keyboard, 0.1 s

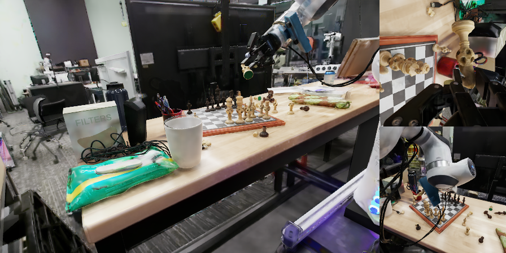R 203 24 704, -77 61 -21, -58 -79 -17, 25. Camera 266, -3 32 95, 100 8 0

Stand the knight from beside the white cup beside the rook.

> d6 r1 w4 i3 q2 j2 x25
